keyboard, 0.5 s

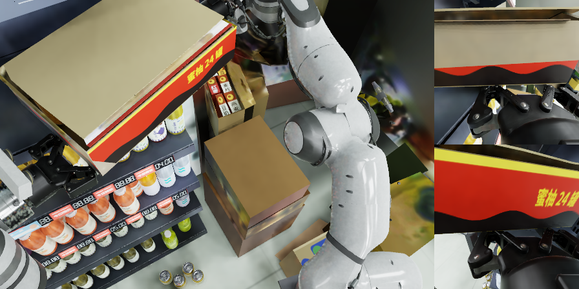R -115 640 666, -77 12 -63, -64 -4 77, 89. L -265 641 359, 66 15 74, 75 1 -67, 89. Camera 660, 0 87 49, 100 0 0

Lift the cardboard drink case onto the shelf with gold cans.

-
